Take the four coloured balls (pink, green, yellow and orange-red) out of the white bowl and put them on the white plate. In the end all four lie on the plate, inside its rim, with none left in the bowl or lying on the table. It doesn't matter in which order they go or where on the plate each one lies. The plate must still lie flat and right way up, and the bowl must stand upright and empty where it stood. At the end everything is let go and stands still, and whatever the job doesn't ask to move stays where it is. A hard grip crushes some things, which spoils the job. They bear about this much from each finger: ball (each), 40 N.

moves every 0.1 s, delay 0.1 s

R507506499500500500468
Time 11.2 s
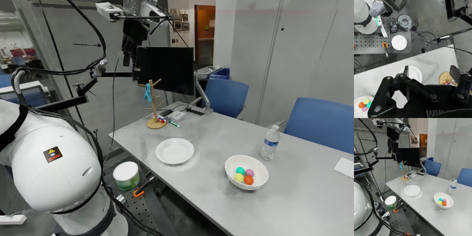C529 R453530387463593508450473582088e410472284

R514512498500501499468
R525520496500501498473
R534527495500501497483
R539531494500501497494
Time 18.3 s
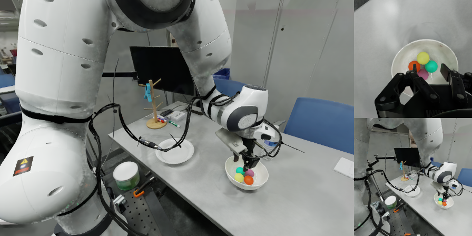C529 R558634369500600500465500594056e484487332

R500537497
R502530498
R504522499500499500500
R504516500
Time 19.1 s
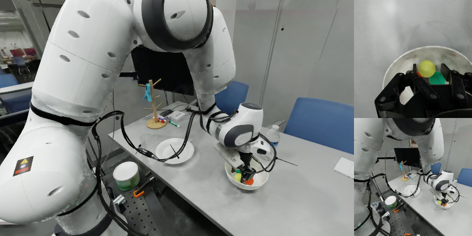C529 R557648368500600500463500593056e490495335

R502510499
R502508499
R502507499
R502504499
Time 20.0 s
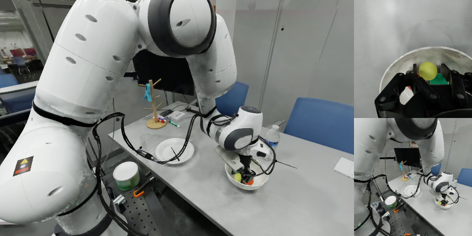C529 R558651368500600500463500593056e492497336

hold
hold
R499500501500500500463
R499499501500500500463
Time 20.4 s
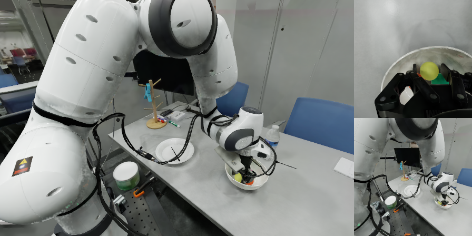C529 R558651367500600500463500593052e492497336

R499499501500500500468
R500499500500500500478
R499499500500500500481
R500498500500500500481
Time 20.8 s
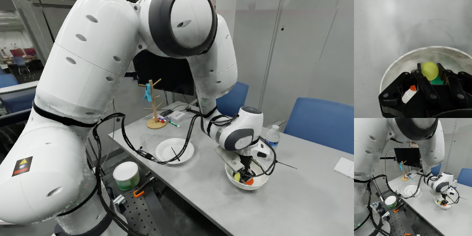C529 R558651368500600500463500593039e492496336

R500492500500500500481
R500486500
R499472499
R498458499
R492448499
R485443499
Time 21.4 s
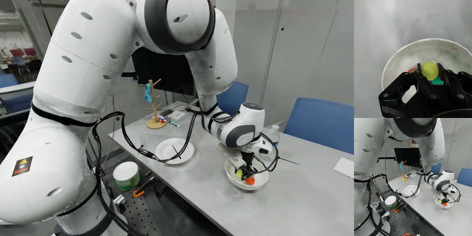C529 R561644369502600501463500593039e489493334

R472447504498500503490
R462454510498500503490
R453465516498500503490
R448474519498502502490
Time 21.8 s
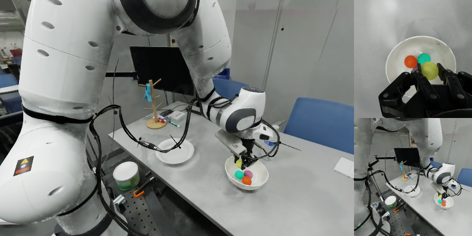C529 R556631374502600502461499592039e482486333

R447483520498502502490
R447488520497503502490
R450492519497503501490
R452494519497503501490
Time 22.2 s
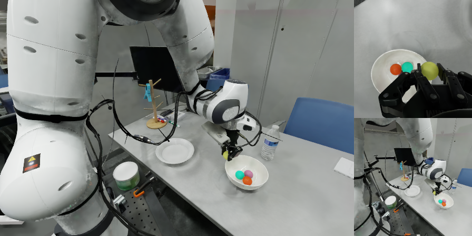C529 R543629383500600502461498592039e475482334

R453496519498502500490
R454497519
R456498519
R457498520498502499490
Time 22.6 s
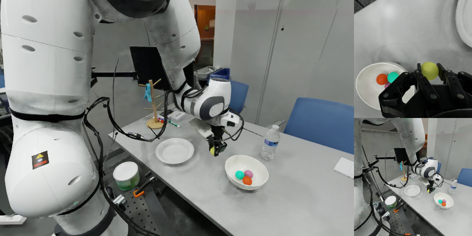C529 R530630391499600501461498592039e471480337

R458499520498502499490
R458499521499502498490
R459499521499503498490
R459500520499503498490
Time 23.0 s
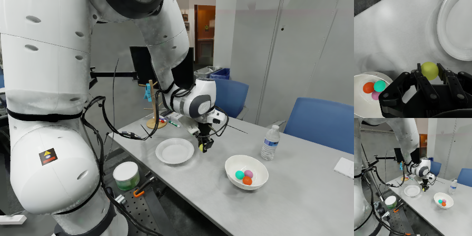C529 R518631400498600501461499592039e467480341

R459501520499502498490
R460503520
R460505520
R461509520499502499490
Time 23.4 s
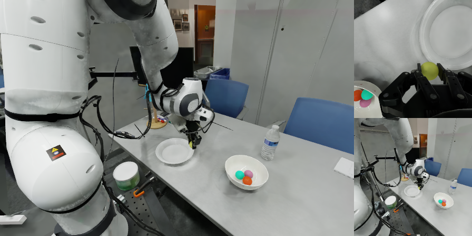C529 R506632408499600501461499592039e464480344

R462513521499503499490
R465520520499503499490
R467524520499502498490
R478520514498502498490
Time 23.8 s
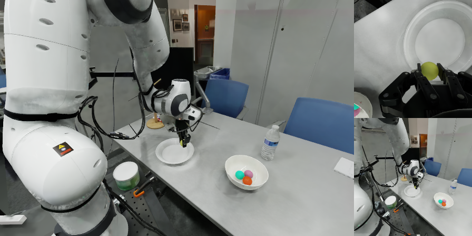C529 R494636415498600501462498592039e461482349

R486523511498502498490
R493524508499502498490
R497525507499502498490
R499521504499502498490
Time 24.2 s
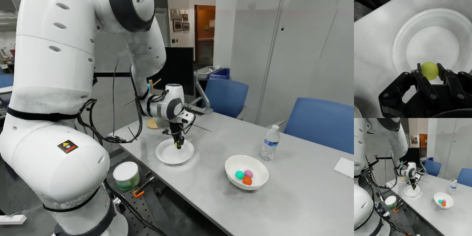C529 R489642418498600501461498592039e461486354

R501519503499502498490
R502516502499502498490
R503515501499502498490
R503513500498502498490
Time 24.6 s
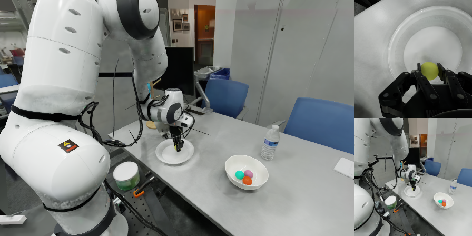C529 R489647419498600501462498592039e462489357

R503510500498502498490
R503510500
R502510500
R502509500
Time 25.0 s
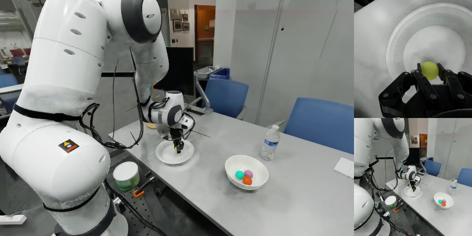C529 R489650419498600500462499593039e463491359

R502508500
R502506500
R502504500
R503503499
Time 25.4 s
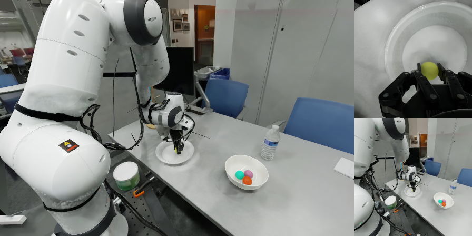C529 R489651419498600500462499593039e463492360

R503502499
R502502499
hold
hold
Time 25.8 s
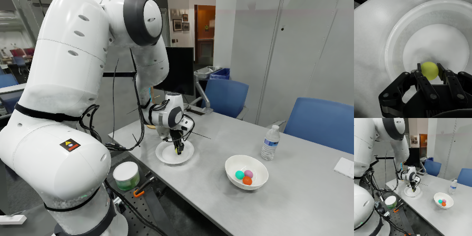C529 R489652419500600499463500593039e463493360

hold
hold
hold
hold
R499499500500500500518
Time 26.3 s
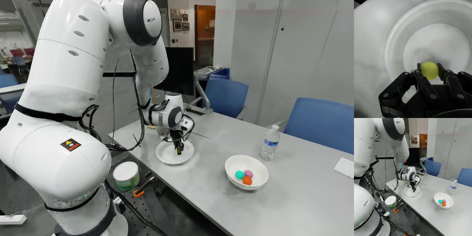C529 R490652419500600499463501593039e463493361

R499499500500500500518
R499499500500500500518
R500498500500500500509
R500491500
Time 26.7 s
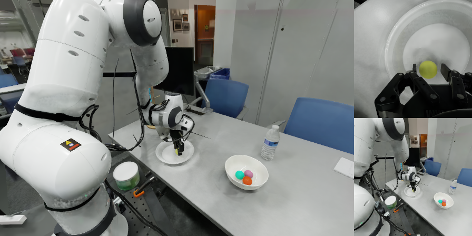C529 R490652419500600499463501593057e463493360

R500483500
R500469499
R500457497
R506451488499503501500
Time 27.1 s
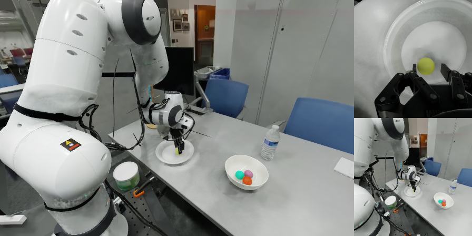C529 R491648421501600501463499593057e462490358

R511449479498506502500
R519456470498509502500
R524463464498511502500
R527472462498513503500
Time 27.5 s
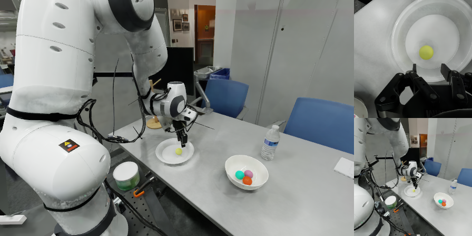C529 R498636418503600502470499595057e461484352

R527478462498514503500
R528483463498515504500
R528486464499516504500
R528489465499517504500
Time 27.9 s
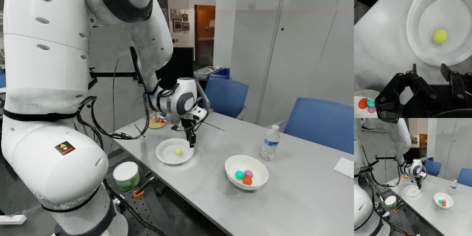C529 R510632409503600501484500599057e462481346

R528490465499518503500
R527491467499518503500
R527491469499518504500
R527491470500518504500
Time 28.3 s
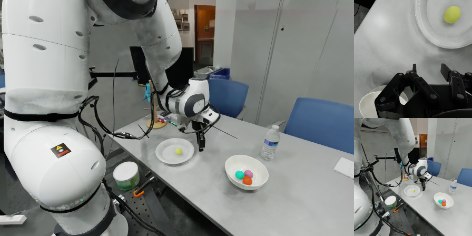C529 R522631400503600500501500600057e465481343

R529491472500518504500
R531491472500518504500
R531492473500517504500
R531494474500516504500
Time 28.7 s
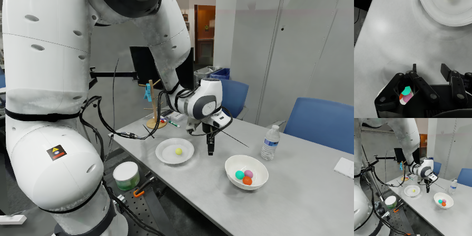C529 R533629391503600500519499598057e468481341

R531496475500516504500
R532498476500515504500
R533500477500514504500
R533502477500512504500
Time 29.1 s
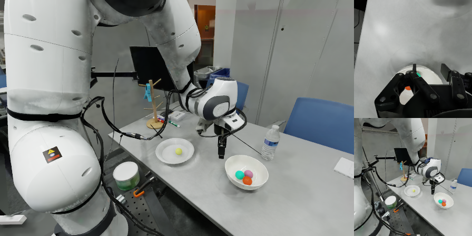C529 R545628383504600500533499594057e471481339

R522502485500509505500
R519503487500506505500
R516504489500504505500
R516504490501503504500
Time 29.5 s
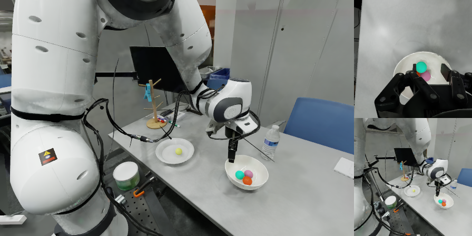C529 R553628377503600499540499591057e475483338

R512503492501502504500
R510504492501501504500
R508504494501499505500
R506504495501499505500
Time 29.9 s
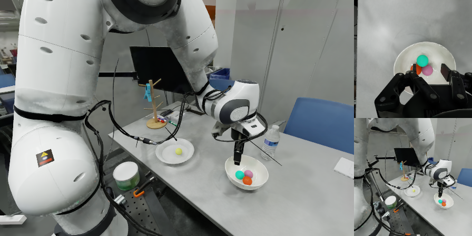C529 R558629374504600499543499590057e477485338

R505504495501498505500
R503503497501498504500
R502504497501498504500
R501505497502498504500
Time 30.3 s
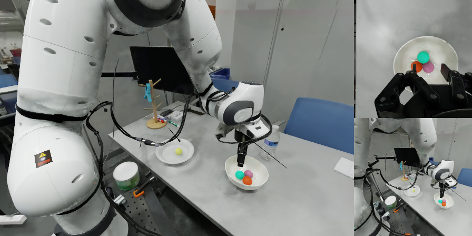C529 R560630373504600498543500590057e479486338

R501505498502498504500
R500505498502498504500
R499504500502498504500
R498503501502498504500
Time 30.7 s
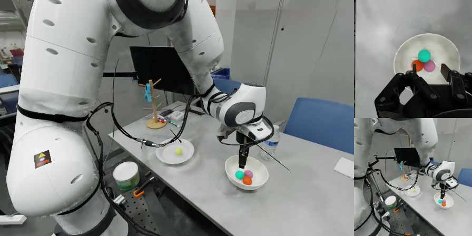C529 R561631372503600498543500590057e479487339

R497502502502498504500
R497501502502498504500
R496501502502498504500
R496501502502498504500
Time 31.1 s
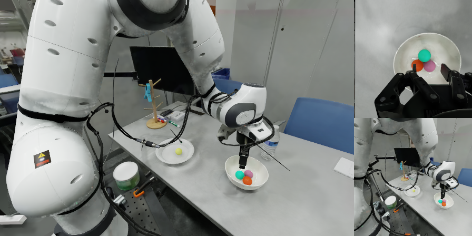C529 R562631372503600499543500590057e480487339

R496501502501498504500
R498500501
R499500501
hold
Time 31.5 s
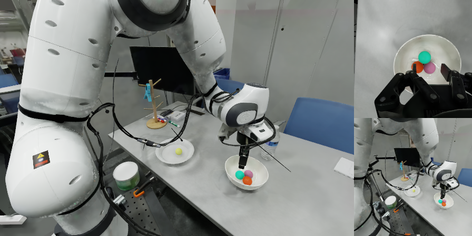C529 R561631372500600500542501591057e480487339

hold
hold
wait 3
R500515500500502499500
R500528501500504499500
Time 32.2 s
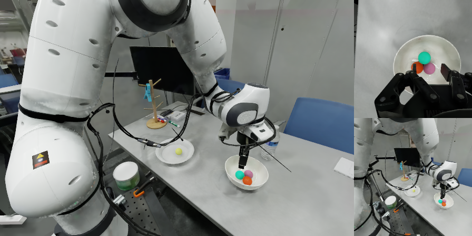C529 R561632372499600500542501591057e481488339

R500536501500505499500
R503538502500504498500
R506535502501503497500
R508529502501503497500
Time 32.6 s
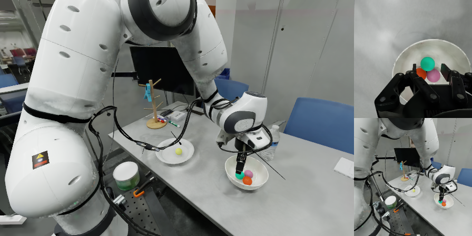C529 R559642372497600499544502590057e484492341

R508521502501503497500
R508516502501502497500
R507512503501501497500
R506511503501501496500
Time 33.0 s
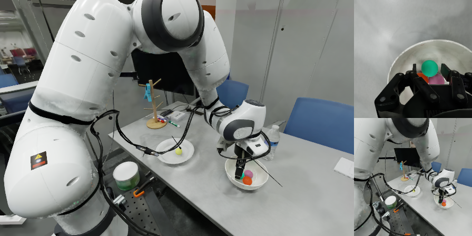C529 R559648372497600499545502589057e487497343

R506510503501501496500
R506510502501501497500
R506510502501501497500
R506508501501501497500
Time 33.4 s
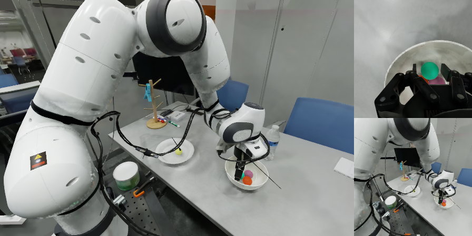C529 R559650372497600499545502589057e489498344

R506507501501501496500
R505504501501500496500
R505502502501500497500
R505501502501500497500
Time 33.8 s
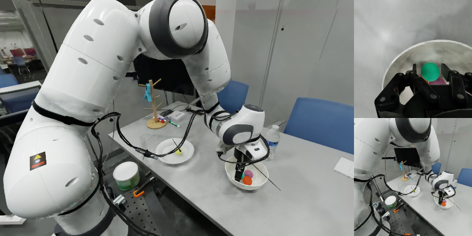C529 R559652372497600499546502589057e489500344

R505500501501500497500
R504501501501500497500
R503501500
hold
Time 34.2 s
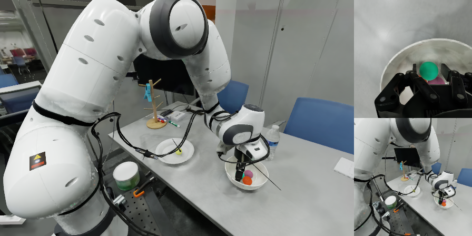C529 R561652373499600500546500589057e490500344

hold
hold
R498499499
R498499499
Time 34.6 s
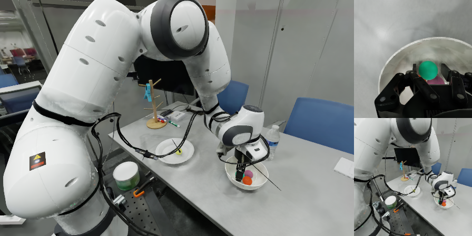C529 R561652373500600500546500589057e490500344

R498499499
R498498500
R499498500
R499498500
R499498500
R499498500500500500463
R499497500500500500463
R499497500500500500467
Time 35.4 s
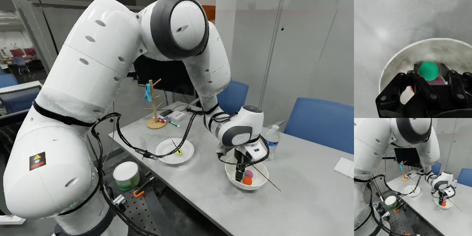C529 R561652372500600500546500589042e490500344

R499497500500500500478
R499497500500500500481
R499497500500500500481
R499492500500500500481
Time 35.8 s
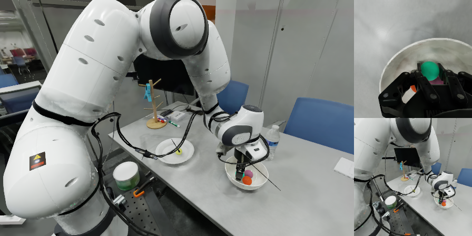C529 R561652372500600500546500589039e489499344

R500487500
R500474500
R499463499
R495455499
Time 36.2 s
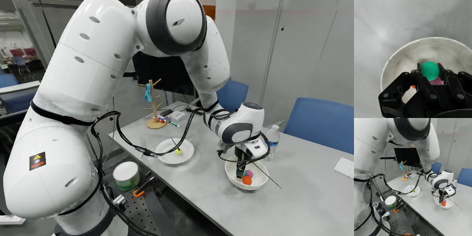C529 R562647373502600502546498589039e487496343

R490450499498500502490
R480454502497499502490
R472459505497498502490
R463469509496496502490
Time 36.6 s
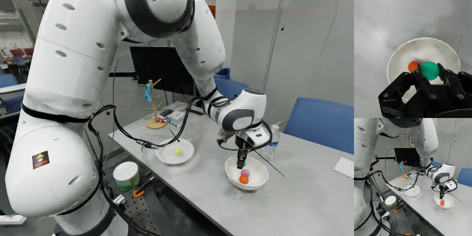C529 R559633376502600503544496590039e480488340

R458477511496495502490
R455486512496493502490
R455491512496492501490
R456495513496491501490
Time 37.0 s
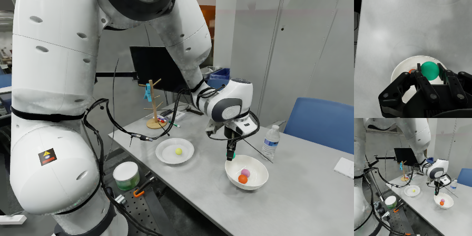C529 R546628381500600502536498593039e473482339

R457497515497490500490
R459499516498489499490
R461501517498489499490
R462502517498488498490
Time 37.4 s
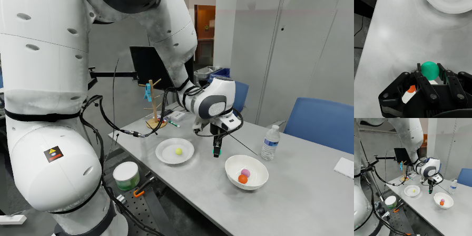C529 R532628387498600501524499597039e467479339

R463503518499487498490
R463503519499486498490
R463503519499486498490
R464503519499485498490
